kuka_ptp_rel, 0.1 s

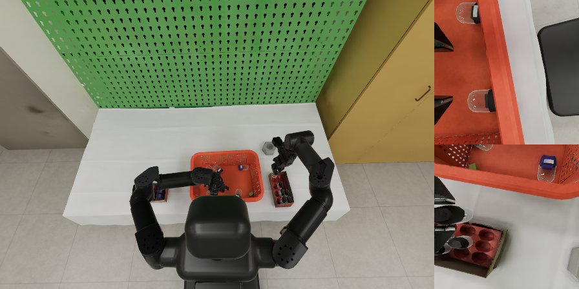R joints -98 -44 112 -64 -111 80 0, 475 -334 199, -8 11 -99, 26 -96 -13, 24. L joints -73 30 -97 -105 -33 -18 -75, 377 16 134, 17 -3 -99, 14 99 -1, 52. Camera -89 -21 1403, 53 3 -85, 1 -100 -2

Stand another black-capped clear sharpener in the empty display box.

R: PTP_REL {A1 -0.11, A2 -1.01, A3 0.99, A4 0.17, A5 -4.60, A6 -1.62, A7 -5.83}
R: GRIP(0.0)
L: PTP_REL {A1 0.55, A2 0.16, A3 0.55, A4 2.09, A5 1.83, A6 -1.44, A7 -1.20}
L: GRIP(53.7)
